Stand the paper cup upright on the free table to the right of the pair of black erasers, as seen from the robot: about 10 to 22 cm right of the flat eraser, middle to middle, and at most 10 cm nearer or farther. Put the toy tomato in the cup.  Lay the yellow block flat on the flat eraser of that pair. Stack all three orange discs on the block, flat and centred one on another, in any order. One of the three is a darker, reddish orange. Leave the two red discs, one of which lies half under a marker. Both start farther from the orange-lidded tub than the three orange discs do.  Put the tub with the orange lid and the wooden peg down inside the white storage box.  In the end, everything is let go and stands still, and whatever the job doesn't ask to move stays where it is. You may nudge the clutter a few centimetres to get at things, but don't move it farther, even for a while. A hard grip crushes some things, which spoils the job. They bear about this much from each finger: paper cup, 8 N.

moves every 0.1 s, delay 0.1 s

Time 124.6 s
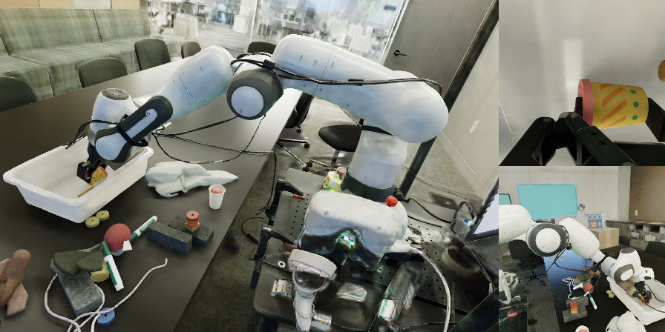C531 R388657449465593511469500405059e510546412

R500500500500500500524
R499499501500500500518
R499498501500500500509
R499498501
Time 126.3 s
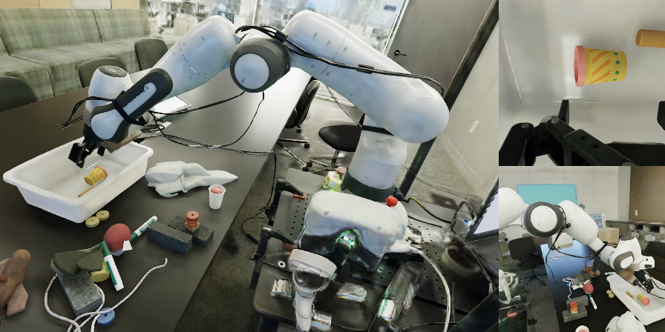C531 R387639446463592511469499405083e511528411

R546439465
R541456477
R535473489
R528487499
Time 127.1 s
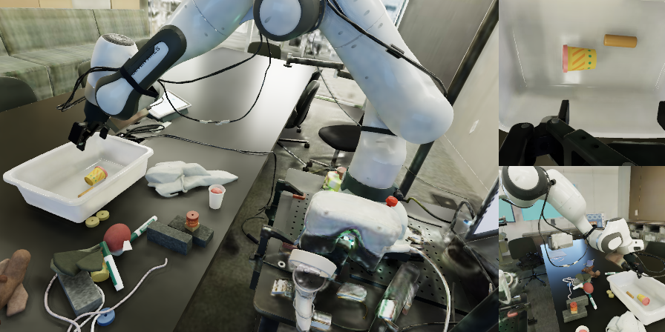C531 R396619437463592512470500405083e517504404

R509509497
R503506499
R499502501
R497500501
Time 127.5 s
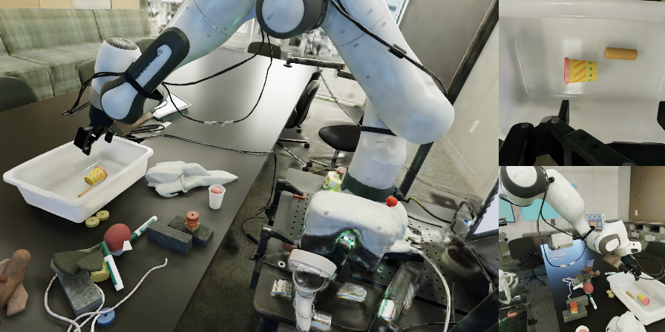C531 R400621436465593512469501405083e518502403

R497500501
R497500500
R497500500
R497500500
R497500500
R497500500
R498501500
R498501500
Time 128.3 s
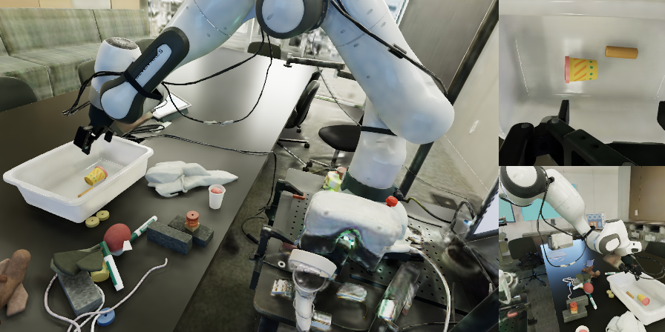C531 R399621437465593512469501405083e518502403

R499502500
R499502500
R500503500
R500503500
R500503500
R499502500
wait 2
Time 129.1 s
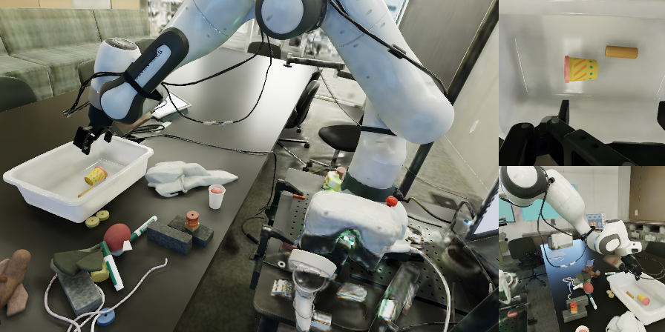C531 R399621437465593512469501405083e517503403

hold
hold
hold
hold
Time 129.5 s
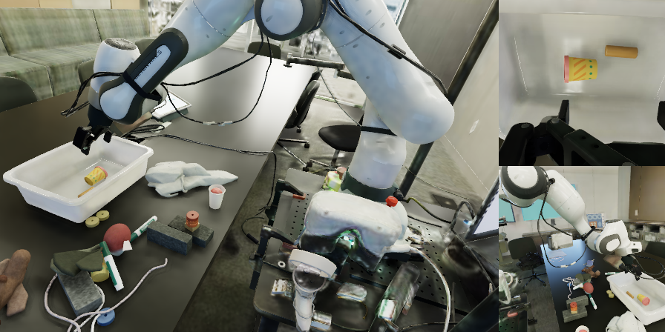C531 R399621436465593512469501405083e517503403

hold
hold
hold
hold
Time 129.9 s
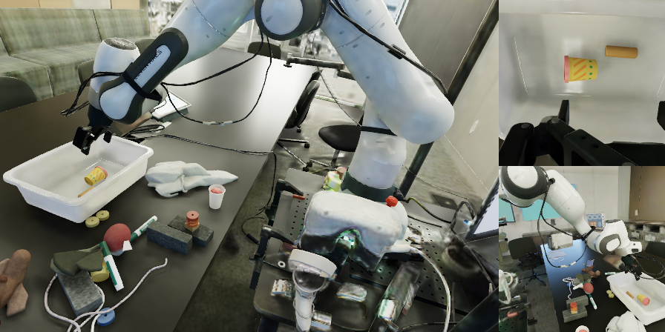C531 R399621436465593512469501405083e517503403

done
